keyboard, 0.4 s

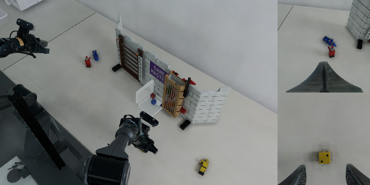R 7 935 457, 18 96 20, 76 -1 -65, 53. L -407 721 816, 39 58 72, 88 1 -48, 0. Camera 1010, -1 79 61, 100 1 0

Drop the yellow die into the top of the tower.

R> a1 x1
